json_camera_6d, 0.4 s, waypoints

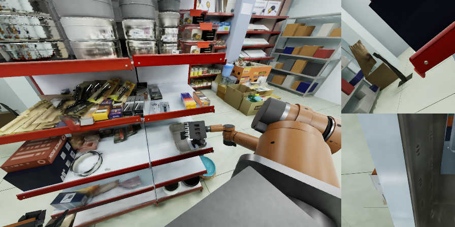R 153 205 951, 2 50 87, 83 47 -29, 68, tips -96 -70 152, -115 -138 152, -91 -159 152, -38 -90 42, -19 -109 35. L -712 541 579, -70 -2 72, 68 -33 65, 151, tips -95 46 167, -183 208 114, -159 232 111, -37 91 42, -19 109 34. Base. Head -29 34. Camera 426, 0 -83 -56
{"right": {"position": [0.153, 0.205, 0.951], "rotation": [0.551, -0.729, 0.406, 0.834, 0.471, -0.287], "gripper": 0.068, "thumb": [-0.096, -0.070, 0.152], "index": [-0.115, -0.138, 0.152], "middle": [-0.091, -0.159, 0.152], "ring": [-0.038, -0.090, 0.042], "little": [-0.019, -0.109, 0.035]}, "left": {"position": [-0.712, 0.541, 0.579], "rotation": [-0.218, -0.944, -0.246, 0.681, -0.328, 0.654], "gripper": 0.151, "thumb": [-0.095, 0.046, 0.167], "index": [-0.183, 0.208, 0.114], "middle": [-0.159, 0.232, 0.111], "ring": [-0.037, 0.091, 0.042], "little": [-0.019, 0.109, 0.034]}, "base": [0.000, 0.000, 0.000], "head": [-0.498, 0.600]}

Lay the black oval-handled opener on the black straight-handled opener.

{"right": {"position": [0.125, 0.206, 0.950], "rotation": [0.551, -0.729, 0.405, 0.834, 0.471, -0.287], "gripper": 0.067, "thumb": [-0.095, -0.070, 0.152], "index": [-0.114, -0.138, 0.153], "middle": [-0.091, -0.158, 0.152], "ring": [-0.037, -0.091, 0.042], "little": [-0.019, -0.109, 0.035]}, "left": {"position": [-0.712, 0.541, 0.579], "rotation": [-0.218, -0.945, -0.245, 0.681, -0.327, 0.655], "gripper": 0.151, "thumb": [-0.095, 0.046, 0.167], "index": [-0.183, 0.207, 0.115], "middle": [-0.159, 0.231, 0.111], "ring": [-0.037, 0.091, 0.042], "little": [-0.019, 0.109, 0.034]}, "base": [0.000, 0.000, -0.001], "head": [-0.496, 0.599]}
